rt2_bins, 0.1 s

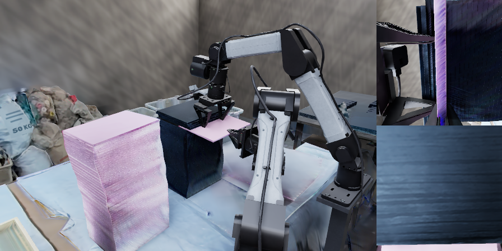R 449 -183 311, 13 -2 -99, 0 -100 2, 98. L 366 -182 288, 99 -13 9, 9 -2 -100, 6. Camera -188 589 655, 66 -67 -34, -71 -70 0

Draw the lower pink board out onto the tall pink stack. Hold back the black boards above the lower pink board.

0 128 128 128 128 128 127 0 119 128 128 128 128 127 255
